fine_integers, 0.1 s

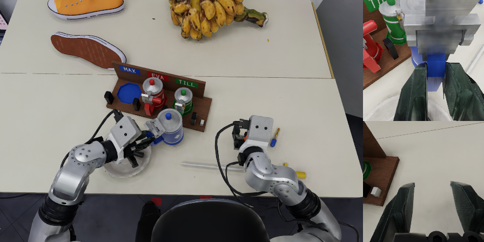R 305 -152 93, 85 -6 -52, -14 -98 -11, 40. L 281 98 117, 44 -75 -49, -86 -51 1, 14. Camera 79 30 678, 39 -2 -92, -5 -100 0
30466,-15223,9322,-27008,2750,-15271,3962,28057,9824,11687,20460,-11533,11802,1398

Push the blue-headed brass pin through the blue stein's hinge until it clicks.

28518,-17562,7589,-27739,4391,-15364,4016,28052,9839,11662,20472,-11529,11796,0
